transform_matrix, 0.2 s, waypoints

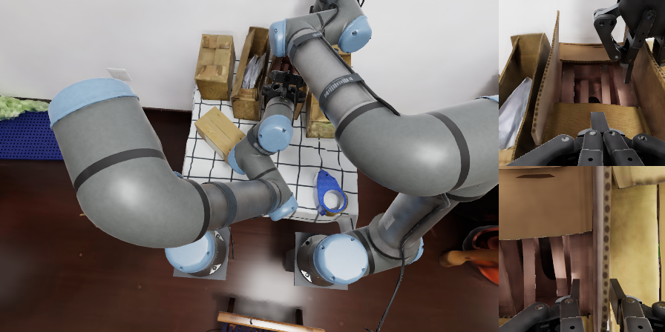R 588 -119 173, -3 0 -100, -15 -99 0, 29. L 499 -38 201, 83 -12 -55, -14 -99 -1, 1. Camera -32 36 966, 32 2 -95, 7 -100 0
right matrix: 0.988 -0.151 -0.032 0.588 -0.151 -0.989 0.004 -0.119 -0.033 0.001 -0.999 0.173; gripper: 0.029
left matrix: 0.540 -0.143 0.829 0.499 -0.085 -0.990 -0.116 -0.038 0.837 -0.007 -0.547 0.201; gripper: 0.001

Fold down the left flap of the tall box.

right matrix: 0.988 -0.151 -0.030 0.598 -0.151 -0.989 0.004 -0.084 -0.030 0.000 -1.000 0.203; gripper: 0.036
left matrix: 0.705 -0.149 0.693 0.402 -0.107 -0.989 -0.104 0.077 0.701 -0.001 -0.713 0.252
